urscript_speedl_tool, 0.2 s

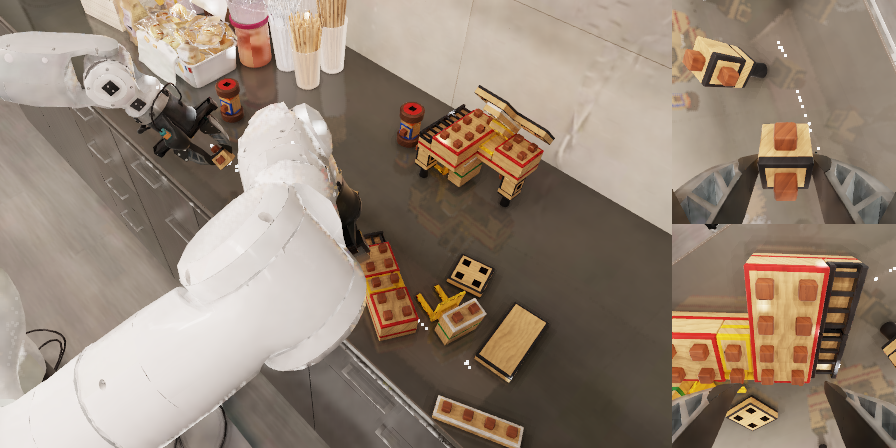R 37 698 524, 40 91 10, -25 1 97, 58. L -226 736 765, 56 82 10, -77 56 -30, 31. Camera 807, 0 78 63, 100 0 0

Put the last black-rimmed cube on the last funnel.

speedl(in_tool([0.004, 0.006, -0.002, 0.00, 0.00, -0.03]), a=5) # right
rq_move(62) # right
speedl(in_tool([0.083, -0.037, 0.009, 0.14, 0.29, -0.66]), a=5) # left
rq_move(255) # left
